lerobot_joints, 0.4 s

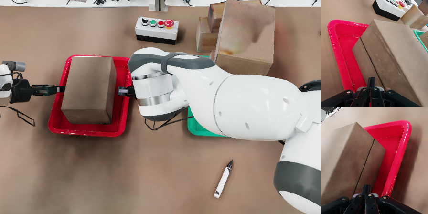R joints 64 55 -11 -79 127 170 -72, 502 136 58, 38 68 -63, 32 -73 -60, 0. L joints -23 23 16 -140 -114 129 114, 513 343 63, 41 -72 -56, -46 -70 55, 0. Camera -8 -3 860, 49 0 -87, 0 -100 0
{"right_j1.pos": 64.3, "right_j2.pos": 55.3, "right_j3.pos": -10.9, "right_j4.pos": -79.4, "right_j5.pos": 127.2, "right_j6.pos": 170.4, "right_j7.pos": -71.9, "right_grip.pos": 0, "left_j1.pos": -23.2, "left_j2.pos": 22.9, "left_j3.pos": 15.9, "left_j4.pos": -140.0, "left_j5.pos": -114.4, "left_j6.pos": 128.5, "left_j7.pos": 114.0, "left_grip.pos": 0}

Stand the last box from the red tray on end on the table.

{"right_j1.pos": 63.7, "right_j2.pos": 59.5, "right_j3.pos": -8.3, "right_j4.pos": -72.4, "right_j5.pos": 119.6, "right_j6.pos": 174.1, "right_j7.pos": -64.5, "right_grip.pos": 0, "left_j1.pos": -25.2, "left_j2.pos": 23.3, "left_j3.pos": 14.2, "left_j4.pos": -139.2, "left_j5.pos": -117.9, "left_j6.pos": 130.7, "left_j7.pos": 114.3, "left_grip.pos": 1}
